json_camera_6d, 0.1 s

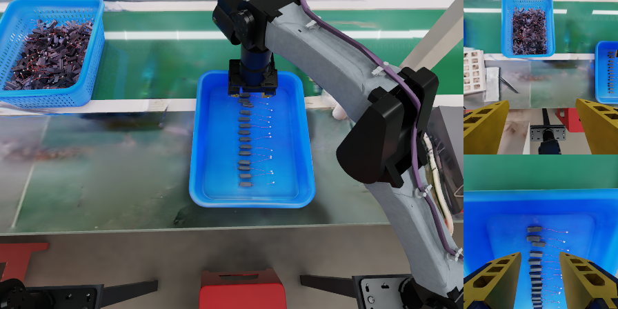R 45 -151 605, 1 24 97, 100 2 -1, 52. L -401 -88 288, -1 -9 100, 100 -4 1, 93. Camera 547, 1 -41 -91
{"right": {"position": [0.045, -0.151, 0.605], "rotation": [0.020, -0.972, 0.236, 1.000, 0.018, -0.010], "gripper": 0.052}, "left": {"position": [-0.401, -0.088, 0.288], "rotation": [-0.040, -0.995, -0.093, 0.999, -0.041, 0.008], "gripper": 0.093}}

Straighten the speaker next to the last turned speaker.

{"right": {"position": [0.046, -0.149, 0.608], "rotation": [0.021, -0.970, 0.240, 1.000, 0.020, -0.005], "gripper": 0.052}, "left": {"position": [-0.401, -0.088, 0.288], "rotation": [-0.039, -0.995, -0.094, 0.999, -0.040, 0.008], "gripper": 0.093}}
